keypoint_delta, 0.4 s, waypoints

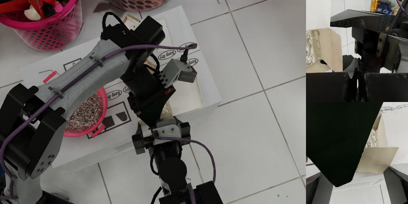R 8 941 162, -24 25 94, 97 0 24, 82. L 4 864 145, 53 68 -51, 24 -69 -68, 0. Camera 966, 0 98 22, 100 0 0

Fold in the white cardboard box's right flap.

R500500500505500501495499499 L499516504498500496498500496
